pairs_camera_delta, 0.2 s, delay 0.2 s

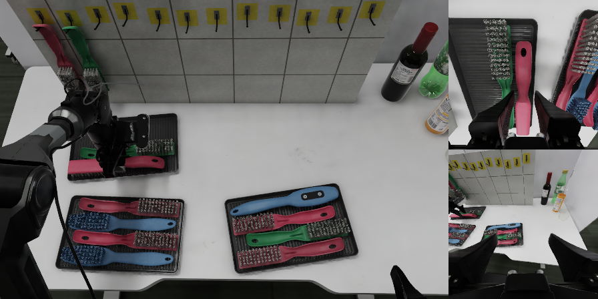R 305 180 565, -12 -55 83, 99 -6 10, 99. L -241 26 900, 3 48 87, 7 87 -48, 38. Camera 853, -3 -46 -89

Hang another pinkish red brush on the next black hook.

R: position x=+0 y=+0 z=+0 | L: position x=+0 y=+3 z=+10 rotation rx=+0.6 ry=-0.2 rz=-0.5 grip=-1
